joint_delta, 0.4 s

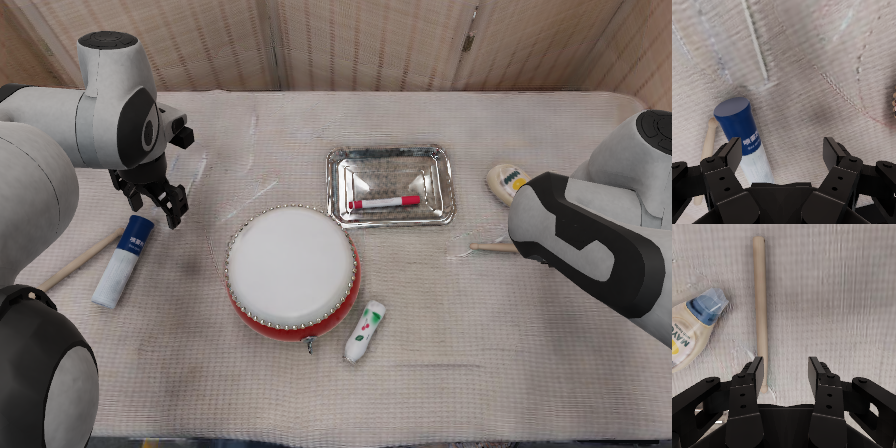R joints -4 10 -6 -133 1 142 34, 514 -342 132, 0 0 -100, -100 1 0, 40. L joints -5 27 11 -107 3 117 -17, 552 332 112, -31 11 -94, -40 -92 3, 72. Camera 224 -11 873, 39 3 -92, 4 -100 -1

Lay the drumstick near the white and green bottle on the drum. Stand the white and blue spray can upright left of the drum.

R493559501541513517484501 L518490524465502511484501
